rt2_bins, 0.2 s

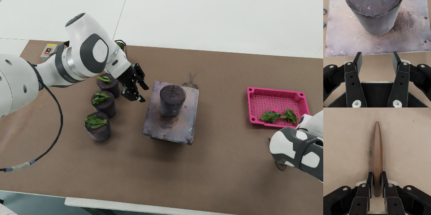R 356 -411 21, 9 2 -100, 34 -94 1, 17. L 494 124 173, -6 -49 -87, -99 12 0, 56. Camera -10 5 864, 54 6 -84, 9 -100 -1

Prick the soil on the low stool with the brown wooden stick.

0 128 128 128 128 128 128 255 128 128 128 128 128 128 93
